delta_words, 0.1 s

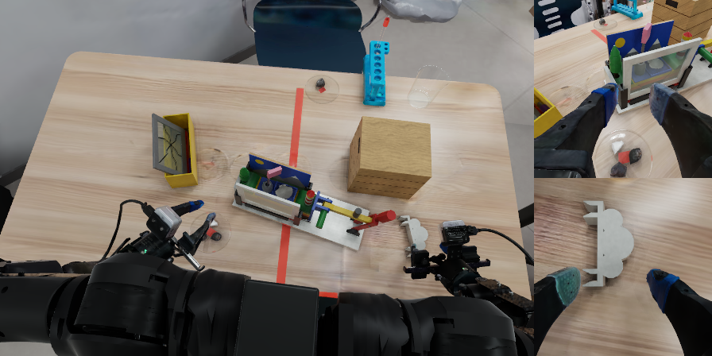R 344 813 179, -6 78 63, 100 0 9, 57. L -120 699 225, 68 24 69, 71 2 -70, 27. Camera 863, 0 92 39, 100 0 0

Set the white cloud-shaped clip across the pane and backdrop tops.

R right 1 up 1 away 2 tipaway 0 open 1 L right 0 tipaway 0 open 1
